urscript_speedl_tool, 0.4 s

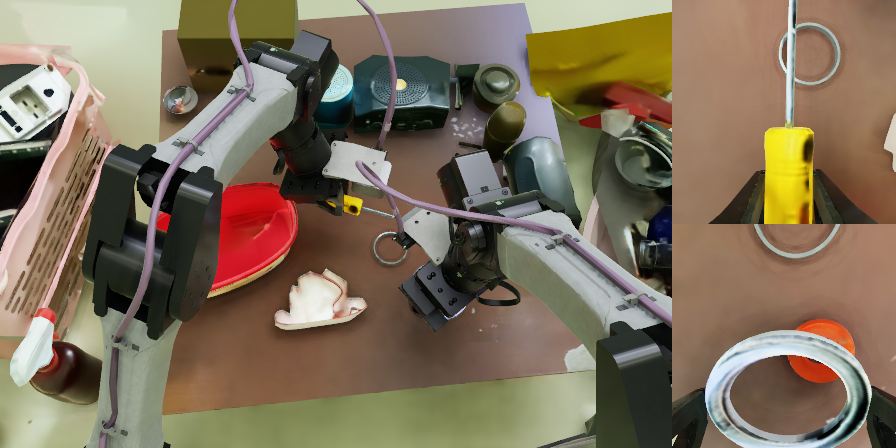R 140 804 261, -16 98 5, 76 9 64, 80. L 7 785 381, 37 91 -19, -26 -9 -96, 22. Camera 852, 0 92 40, 100 -1 0

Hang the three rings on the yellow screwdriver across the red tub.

speedl(in_tool([0.007, -0.025, -0.023, 0.17, 0.32, -0.29]), a=5) # right
rq_move(143) # right
speedl(in_tool([-0.048, 0.128, -0.049, 0.07, 0.10, -0.12]), a=5) # left
rq_move(255) # left
